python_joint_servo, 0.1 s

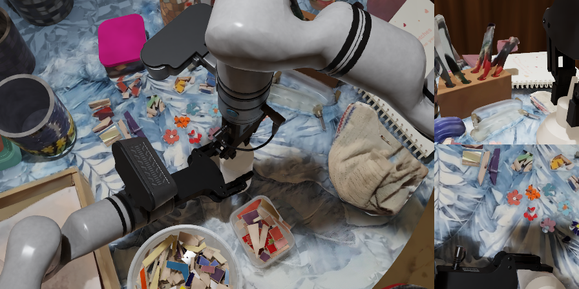R joints 77 108 -101 -65 -127 -110 210, 351 -52 178, 0 0 -100, 41 -91 0, 21. L joints -28 -107 120 59 64 47 -82, 348 -49 101, 18 -89 -42, -98 -20 0, 52. Camera 147 58 797, 32 -13 -94, -36 -93 0
right.servo_j([1.337, 1.884, -1.761, -1.141, -2.215, -1.927, 3.672])
right.gripper.move(0.021)
left.servo_j([-0.489, -1.870, 2.100, 1.037, 1.121, 0.818, -1.431])
left.gripper.move(0.052)

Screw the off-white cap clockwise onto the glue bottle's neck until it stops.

right.servo_j([1.331, 1.909, -1.725, -1.138, -2.260, -1.942, 3.907])
right.gripper.move(0.000)
left.servo_j([-0.489, -1.870, 2.100, 1.035, 1.124, 0.816, -1.432])
left.gripper.move(0.042)
